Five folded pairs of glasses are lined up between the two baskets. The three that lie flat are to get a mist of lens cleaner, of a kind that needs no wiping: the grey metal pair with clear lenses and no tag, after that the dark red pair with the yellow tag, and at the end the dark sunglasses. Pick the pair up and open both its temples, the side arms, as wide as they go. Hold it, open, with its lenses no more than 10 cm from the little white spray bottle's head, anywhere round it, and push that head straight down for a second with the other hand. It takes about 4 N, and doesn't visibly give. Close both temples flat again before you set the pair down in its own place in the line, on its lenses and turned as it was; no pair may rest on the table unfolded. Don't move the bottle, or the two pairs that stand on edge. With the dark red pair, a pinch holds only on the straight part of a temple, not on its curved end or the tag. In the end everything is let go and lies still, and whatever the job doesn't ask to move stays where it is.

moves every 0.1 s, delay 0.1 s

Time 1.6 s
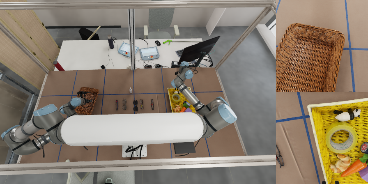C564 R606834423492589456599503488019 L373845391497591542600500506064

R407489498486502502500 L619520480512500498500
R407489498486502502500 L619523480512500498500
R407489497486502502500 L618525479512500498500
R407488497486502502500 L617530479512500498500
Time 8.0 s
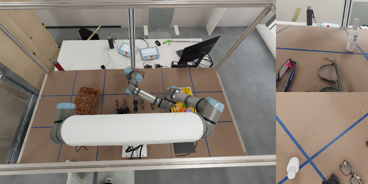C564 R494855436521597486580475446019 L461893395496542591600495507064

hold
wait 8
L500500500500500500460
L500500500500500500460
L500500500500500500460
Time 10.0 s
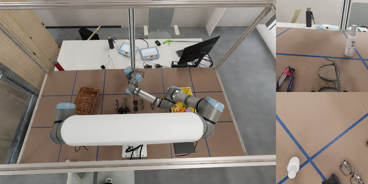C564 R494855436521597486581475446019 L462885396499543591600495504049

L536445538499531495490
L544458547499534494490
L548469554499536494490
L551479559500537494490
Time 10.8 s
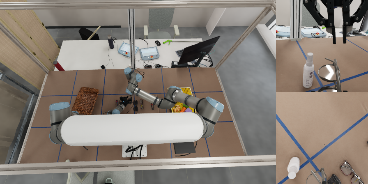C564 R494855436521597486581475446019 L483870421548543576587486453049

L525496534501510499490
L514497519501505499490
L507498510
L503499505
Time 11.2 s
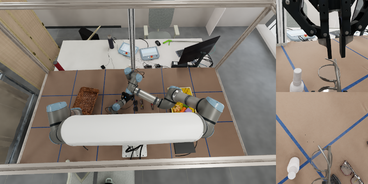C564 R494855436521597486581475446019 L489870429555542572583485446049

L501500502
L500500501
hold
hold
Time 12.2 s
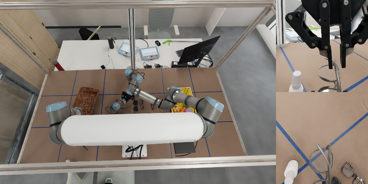C564 R496862436521597486578475443019 L489869430555541572582485445049

R503519496
R501511497500500500481
R500507498500500500481
R499503499497501502481
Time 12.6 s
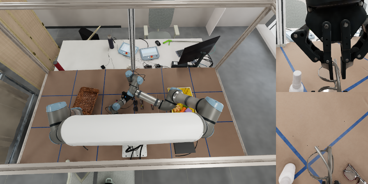C564 R497866435521597486578475442019 L489870430555541572582485445049

R499499499494502505490
R498496500492503507495
R498493501490503508500 L501499501
R498492502489503509500
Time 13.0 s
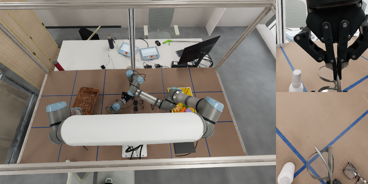C564 R497866435518597481578474442005 L489870430555541572582485445049

R498491503489503509496
R498491504491503507496
R497492504494502505496
R497493504497501504540
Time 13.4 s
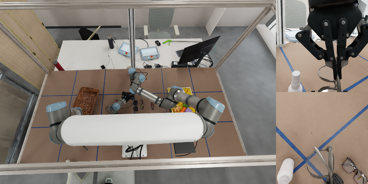C564 R497865435511595472578474443005 L489869430556541572582485445049

R497494503499501502540
R498495501512500513540 L499502500
R500495500524499524540 L499502500
R503494497535499533540
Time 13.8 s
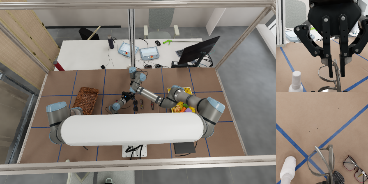C564 R496864436505597475579481442033 L489869430555541572582485445049

R505490494542500540540
R498486495546501543540
R492481499547502545540
R488477501547504545532
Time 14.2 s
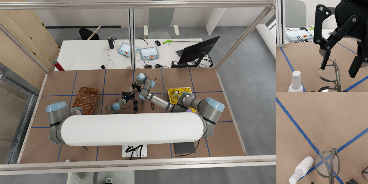C564 R497864436473596510578528444071 L489869430555541572582485445049

R487474503547506546518
R480480510539505541505
R473487516532504536500
R475492516522503527500
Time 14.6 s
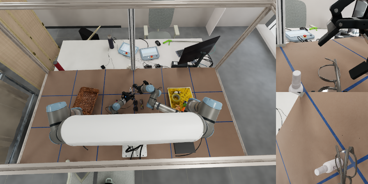C564 R492859439442570542557572460088 L489870430555541572582485445049

R478496515515502519500
R482480511511501515500
R486464507510500513500
R486447506509500511500
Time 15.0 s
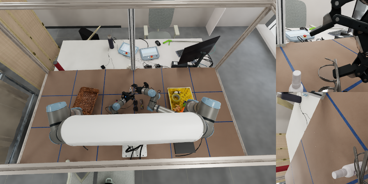C564 R487856442432554551544584469088 L489870430555541572582485445049

R485435506508500510500
R473449489504500506500
R463468471501500502500
R464485467
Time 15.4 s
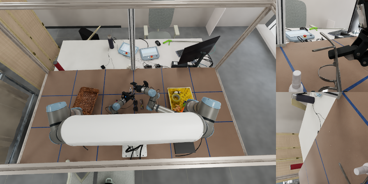C564 R483843442429546553538589474088 L489870430555541572582485445049

R467497466
R477500476
R486500485
R510505510
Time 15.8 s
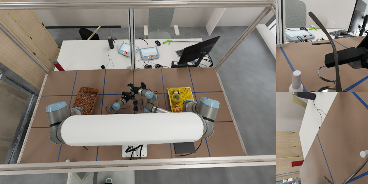C564 R476842435429547553538588473088 L489870430555541572582485445049

R531509533
R547504555
R559497572
R551494564
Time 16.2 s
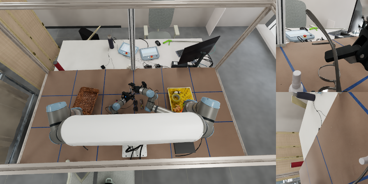C564 R483843443429547552539588473088 L489870430555541572582485445049

R541493551
R525493533
R514495519
R511494489496500494500
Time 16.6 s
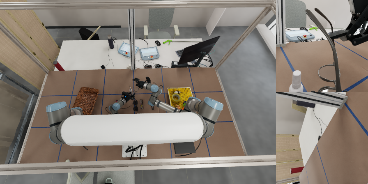C564 R492842455429547552539588473088 L489870430555541572582485445049

R511492463491500487500
R507492435483500478500
R503493415478501471500
R492497403476500469500
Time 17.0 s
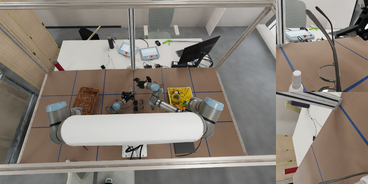C564 R494840447436560548549580465088 L489870430555541572582485445049

R483499399476500470500
R485500421482500477500
R489500445488500485500
R493499466494500492500
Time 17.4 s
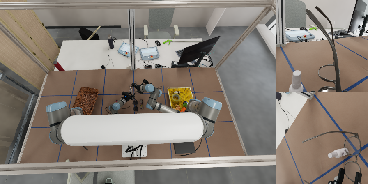C564 R491840426453580536565559453088 L489870430555541572582485445049

R496500481497500496500
R497500489
R497500493
R497500496
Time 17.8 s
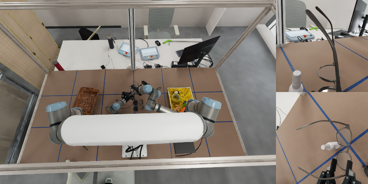C564 R491840422456583534567556451088 L489870430555541572582485445049

R498500498
hold
hold
hold
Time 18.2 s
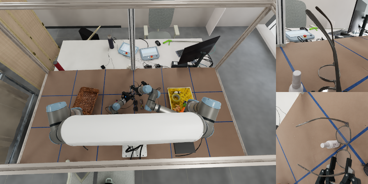C564 R490840421456583534567556451088 L489870430555541572582485445049

hold
R508495526492497490460 L500500500501500502490
R516490550484495480460 L500500499501500503490
R509493567476495470460 L500500499502500504490
R498495575472497463490 L501500499503500505490
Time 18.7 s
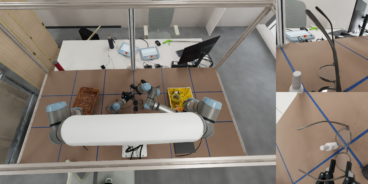C564 R491840428464589526574545450074 L489869430555542573583487445049

R481510568472499464460 L500501498503500506490
R468524558474500467460 L500502498504500506490
R469543540481500476460 L500502498503500504490
R474559526488500485460 L500502498502500503490
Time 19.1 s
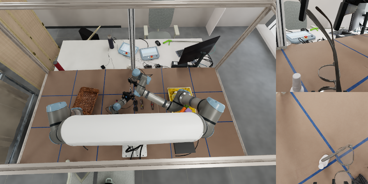C564 R486844444493600506583509445036 L489869430553542574583492445049

R484563515493500491465 L500502498
R490565506497500496480 L500502499
R495554502498500498491 L501501499
R498542500499500499492
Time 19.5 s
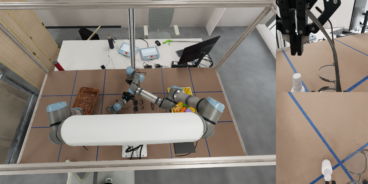C564 R482859448500600500584500445002 L489869430552542574583494445049

R499529499
R499519499
R499513499
R499510499
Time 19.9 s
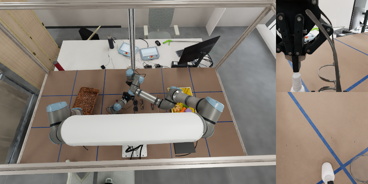C564 R482866448500600500584500445001 L489870430552542574583494445049

R500508499
R502507498
R503507497
R504509496
